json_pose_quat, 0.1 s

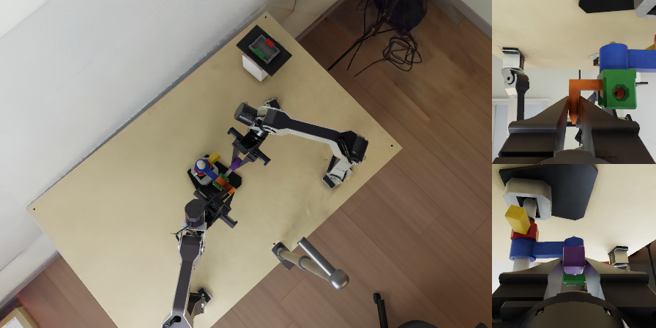R 254 -75 182, -9 76 -65, -99 -12 0, 22. L 192 6 188, 12 -86 -50, 99 13 0, 12. Camera 44 72 1495, 14 -13 -98, -66 -75 0
{"right": {"position": [0.254, -0.075, 0.182], "rotation": [0.277, -0.679, 0.602, 0.314], "gripper": 0.022}, "left": {"position": [0.192, 0.006, 0.188], "rotation": [0.377, 0.571, 0.651, -0.329], "gripper": 0.012}}

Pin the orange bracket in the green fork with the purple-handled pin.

{"right": {"position": [0.254, -0.064, 0.178], "rotation": [0.278, -0.681, 0.597, 0.319], "gripper": 0.007}, "left": {"position": [0.192, 0.005, 0.188], "rotation": [0.372, 0.572, 0.652, -0.331], "gripper": 0.000}}
